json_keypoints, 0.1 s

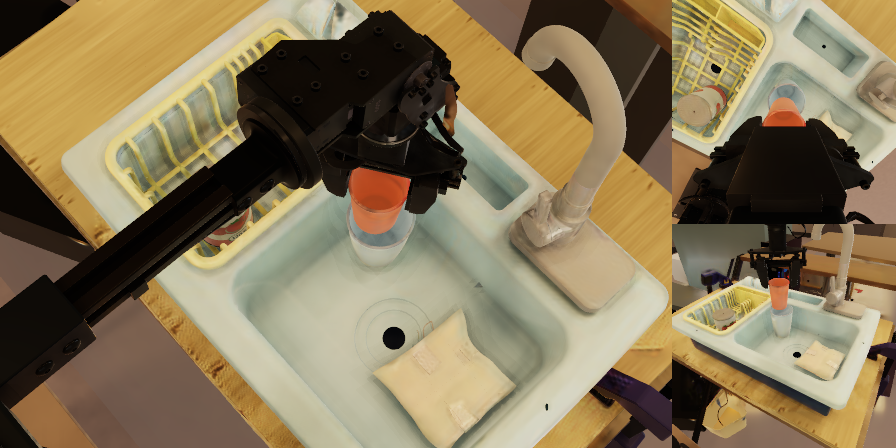R 323 -3 164, 1 1 -100, 53 -85 0, 40. Camera 123 -168 733, 26 27 -93, 72 -70 0
{"arm": {"points": [321.7, -4.3, 284.1, 307.5, 22.6, 164.3, 339.2, -28.3, 164.1]}}

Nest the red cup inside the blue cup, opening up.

{"arm": {"points": [324.2, -3.3, 283.3, 318.2, 6.7, 163.5, 328.8, -10.2, 163.2]}}
